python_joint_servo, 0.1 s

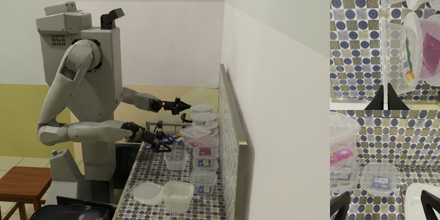R joints 30 -4 -4 125 -4 -27 1, 454 -252 254, 93 0 -37, 1 -100 2, 89. L joints -15 36 -20 -114 -62 28 -5, 530 236 297, 100 -3 0, 0 1 -100, 5. Camera 599 -1747 996, -11 93 -34, 99 11 0
right.servo_j([0.524, -0.068, -0.065, 2.185, -0.066, -0.470, 0.016])
right.gripper.move(0.089)
left.servo_j([-0.258, 0.632, -0.350, -1.998, -1.077, 0.488, -0.088])
left.gripper.move(0.005)

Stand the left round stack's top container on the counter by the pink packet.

right.servo_j([0.523, -0.069, -0.067, 2.190, -0.068, -0.475, 0.017])
left.servo_j([-0.255, 0.636, -0.350, -2.007, -1.081, 0.494, -0.078])
left.gripper.move(0.000)
